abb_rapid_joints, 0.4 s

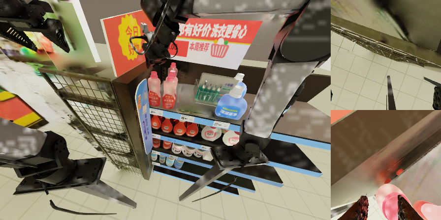R joints 49 104 103 -49 11 13, 344 33 239, 56 34 -76, 52 -85 0, 29. L joints 11 78 99 -85 5 10, 275 354 303, 46 1 -89, 0 -100 -1, 94. Camera -126 27 367, 75 -13 -65, -12 -99 6
T_ROB_R: MoveAbsJ [48.7,104.2,103.1,-49.2,11.3,12.9], vmax, fine, tool0;
T_ROB_R: g_MoveTo 29.3;
T_ROB_L: MoveAbsJ [11.2,77.5,99.2,-84.5,4.9,10.2], vmax, fine, tool0;
T_ROB_L: g_MoveTo 94.0;

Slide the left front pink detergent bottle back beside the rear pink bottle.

T_ROB_R: MoveAbsJ [47.3,102.8,99.7,-47.4,10.3,11.4], vmax, fine, tool0;
T_ROB_R: g_MoveTo 61.5;
